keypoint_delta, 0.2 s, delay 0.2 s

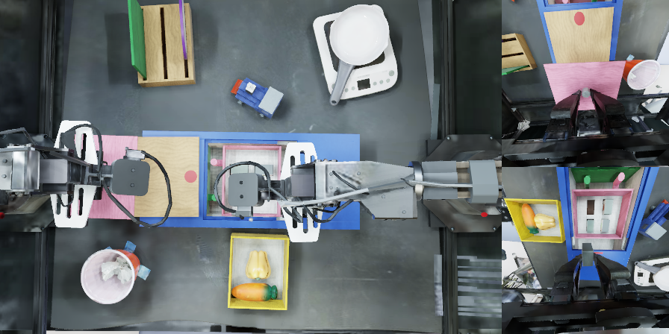R 80 691 -10, -9 99 -9, -1 9 100, 21. L -246 651 24, 4 100 0, -3 0 -100, 15. Camera 848, 1 100 6, 100 -1 0

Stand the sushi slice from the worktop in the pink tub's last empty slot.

R451507513481496505481494464 L505510502491500515489500484
